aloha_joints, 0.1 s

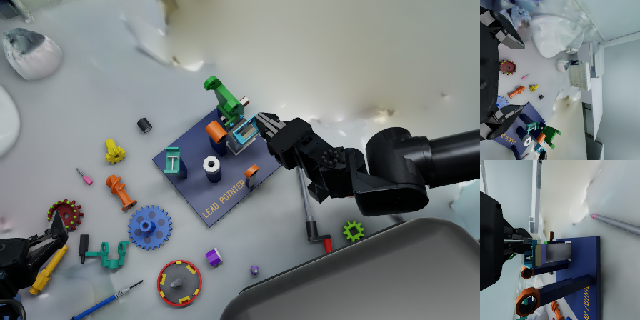R joints -37 -54 89 -118 115 0 48, 405 -101 150, 80 28 -53, -33 94 0, 3. L joints 25 16 28 -153 6 74 -37, 355 332 284, 79 -21 -58, -27 -96 -1, 107. Camera 164 42 907, 23 -9 -97, -36 -93 0
[0.436, 0.285, 0.497, -2.676, 0.113, 1.288, -0.642, 1.00, -0.651, -0.947, 1.557, -2.052, 2.013, 0.007, 0.842, 0.03]

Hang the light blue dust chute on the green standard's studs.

[0.436, 0.285, 0.497, -2.676, 0.113, 1.288, -0.642, 1.00, -0.645, -0.927, 1.558, -2.024, 2.032, 0.019, 0.835, 0.00]
